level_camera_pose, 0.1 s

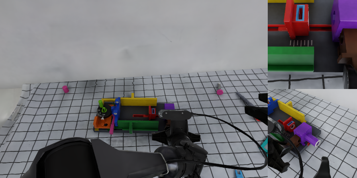R 302 340 262, -51 52 69, 81 0 59, 59. L 113 523 295, 3 70 72, 100 1 -4, 12. Camera 577, -3 72 69, 100 4 0
R576585315449552569581500559059 L528631324503570572600501496012

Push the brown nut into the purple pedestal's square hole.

R576585315449552569581500559060 L528631325503570571600501495000
